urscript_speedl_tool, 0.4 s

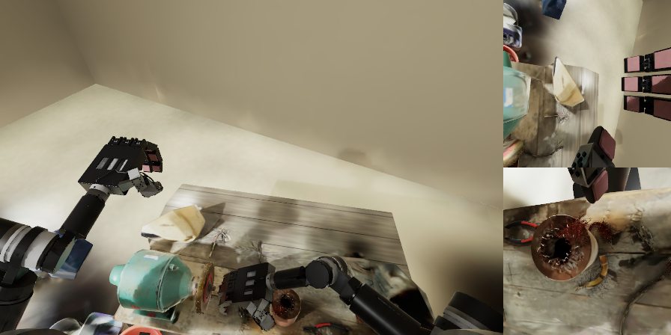R 34 901 218, -29 63 -72, -20 69 69, 117, tips -37 84 168, 69 209 226, 70 232 196, 68 255 167. L -296 545 493, 84 33 43, 51 -25 -82, 65, tips -26 -97 159, -18 -165 176, -26 -185 150, -24 -204 122. Base. Camera 985, 0 71 71, 100 0 0

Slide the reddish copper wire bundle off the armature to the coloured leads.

speedl(in_tool([0.000, 0.039, -0.045, 0.00, -0.01, 0.00]), a=5) # right
rq_move(0) # right
set_thumb([0.000, 0.000, 0.000]) # right
set_index([0.000, 0.000, 0.000]) # right
set_middle([0.000, 0.000, 0.000]) # right
set_ring([0.000, 0.000, 0.000]) # right
speedl(in_tool([0.000, 0.000, 0.000, 0.00, 0.00, 0.00]), a=5) # left
rq_move(121) # left
set_thumb([0.000, 0.000, 0.000]) # left
set_index([0.000, 0.000, 0.000]) # left
set_middle([0.000, 0.000, 0.000]) # left
set_ring([0.000, 0.000, 0.000]) # left
set_base([0.000, 0.000, 0.000])
